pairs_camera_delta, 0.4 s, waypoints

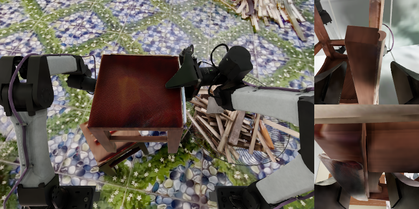R 33 -42 453, -99 10 -11, -4 50 86, 53. L -150 -67 637, 96 22 15, 14 -91 38, 76. Camera 986, 2 -47 -88

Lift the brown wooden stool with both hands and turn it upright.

R: position x=+0 y=+4 z=+1 rotation rx=+1.0 ry=-0.5 rz=-1.1 grip=-42 | L: position x=+2 y=+11 z=+5 rotation rx=+0.1 ry=-1.7 rz=+3.7 grip=+11
